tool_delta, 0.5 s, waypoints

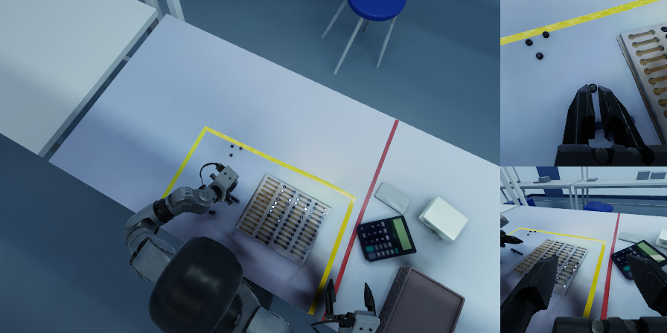R 239 767 -62, 9 25 96, 99 7 -11, 80. L -53 927 240, 49 71 51, 71 1 -70, 9. Camera 964, 0 95 30, 100 0 0

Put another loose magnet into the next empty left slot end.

R500500500 L487641492461499537495
